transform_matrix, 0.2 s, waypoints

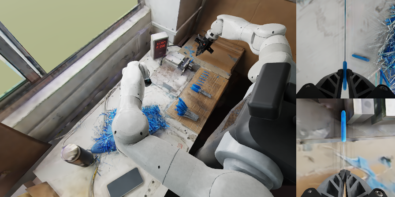R 330 -621 38, 23 15 -96, 97 -11 21, 1. L 484 -75 66, 10 -8 -99, -82 56 -13, 4. Camera 171 270 833, 28 -42 -87, -83 -56 0
right matrix: 0.074 0.971 0.226 0.330 0.982 -0.110 0.153 -0.621 0.173 0.210 -0.962 0.038; gripper: 0.001
left matrix: -0.565 -0.819 0.098 0.484 -0.825 0.559 -0.078 -0.075 0.009 -0.125 -0.992 0.066; gripper: 0.004

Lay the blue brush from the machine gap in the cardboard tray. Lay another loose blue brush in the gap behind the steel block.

right matrix: 0.161 0.961 0.227 0.321 0.971 -0.195 0.138 -0.630 0.177 0.198 -0.964 0.037; gripper: 0.000
left matrix: -0.581 -0.799 0.152 0.479 -0.814 0.567 -0.129 -0.084 0.017 -0.199 -0.980 0.081; gripper: 0.000
